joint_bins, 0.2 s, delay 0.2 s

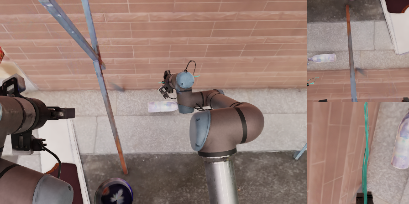R joints 99 -27 75 -172 -79 268, 827 14 525, 50 28 -82, -81 -17 -56, 5. L joints 73 -126 112 -103 -83 -15, 376 361 1038, 48 -1 -88, 1 100 -1, 88. Camera 82 73 1631, 49 0 -87, 1 -100 0

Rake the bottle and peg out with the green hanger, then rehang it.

126 133 121 134 133 129 0 128 128 128 128 128 128 255
